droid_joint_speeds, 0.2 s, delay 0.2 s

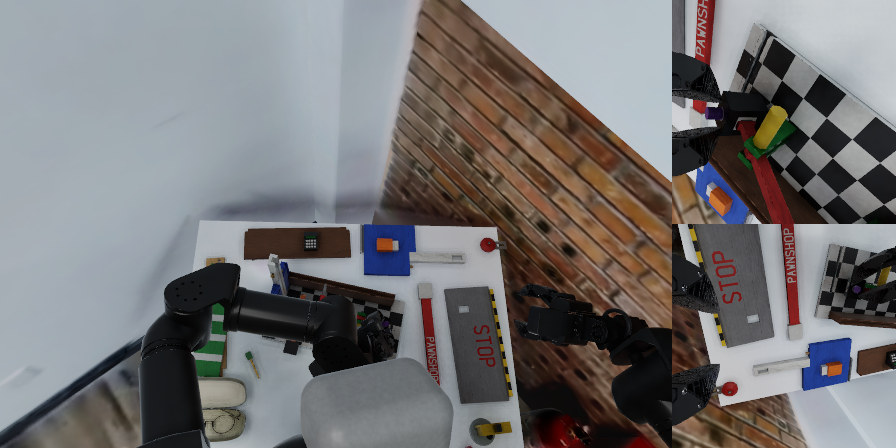R joints -94 -111 102 -139 -17 23 48, 351 -354 228, 40 30 -87, 91 -14 38, 52. L joints -73 20 -100 -112 -77 -46 -64, 343 -84 83, 46 -27 -85, 83 48 30, 24. Camera 75 47 1248, 41 -1 -91, 1 -100 2

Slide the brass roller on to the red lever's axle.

[0.02, 0.12, 0.28, -0.21, -0.27, 0.23, -0.53, 0.65, -0.07, 0.24, 0.08, -0.31, 0.15, -0.01, -0.09, 0.73]
